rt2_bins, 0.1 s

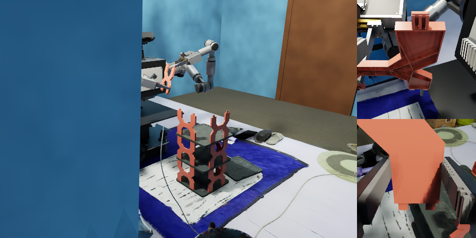R 355 -66 590, 35 87 -34, 93 -37 0, 35. L 279 27 690, -34 -88 -34, -93 36 0, 70. Camera 1500 -998 938, -70 62 -34, 66 75 0

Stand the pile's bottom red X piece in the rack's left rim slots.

0 128 128 128 128 128 128 255 128 128 128 128 127 128 62
